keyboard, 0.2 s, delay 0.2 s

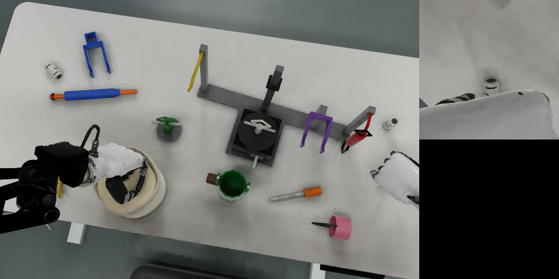R 410 927 145, 9 100 -1, -70 7 71, 37, tips -42 126 185, -42 180 195, -48 131 147, -67 136 137, -87 143 130. L -143 818 106, 32 80 -50, 39 37 84, 0, tips 18 121 194, 17 161 197, 28 130 154, 49 134 149, 71 139 144. Camera 967, 0 97 26, 100 0 0

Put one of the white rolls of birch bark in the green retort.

R> d2 f12 s1 z3 L> a11 r16 w9 i1 q2 j2
